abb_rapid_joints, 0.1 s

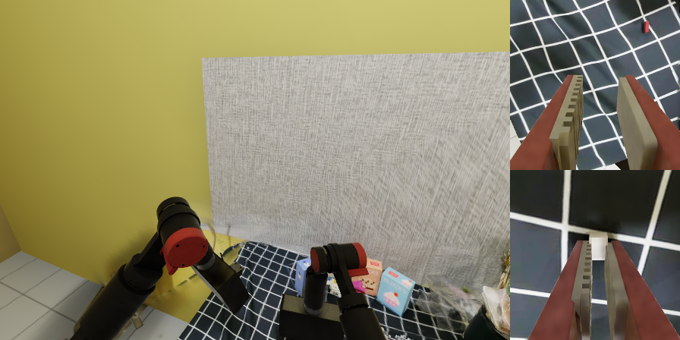R joints 142 -116 -83 -60 -23 112 22, 475 -125 18, 0 0 -100, -24 -97 0, 6. L joints -132 -111 137 -97 -19 118 -16, 490 55 181, 24 -25 -94, -73 -68 0, 17. Torso joints 480. Base. Camera 95 1 663, 92 0 -38, 0 -100 0
T_ROB_R: MoveAbsJ [142.0,-116.2,-83.0,-59.6,-23.2,111.6,21.6], vmax, fine, tool0;
T_ROB_R: g_MoveTo 6.2;
T_ROB_L: MoveAbsJ [-132.4,-111.1,136.9,-97.1,-18.6,118.2,-16.4], vmax, fine, tool0;
T_ROB_L: g_MoveTo 16.6;
Set_torso [479.6];
Set_base [0.0,0.0,0.0];

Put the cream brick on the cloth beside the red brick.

T_ROB_R: MoveAbsJ [141.9,-116.1,-83.0,-59.5,-23.1,111.5,21.6], vmax, fine, tool0;
T_ROB_R: g_MoveTo 21.2;
T_ROB_L: g_MoveTo 15.0;
